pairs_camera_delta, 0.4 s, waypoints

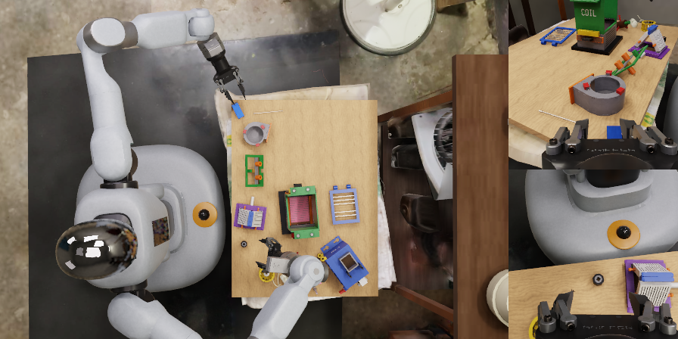R 16 275 1836, -46 -6 89, 14 -99 1, 70. L -53 -242 1904, 41 76 51, -88 48 -1, 41. Camera 1992, 2 -1 -100

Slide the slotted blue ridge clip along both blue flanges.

R: position x=+0 y=+0 z=+0 grip=-1 | L: position x=-27 y=-14 z=+42 rotation rx=-0.7 ry=+0.5 rz=+1.3 grip=-1
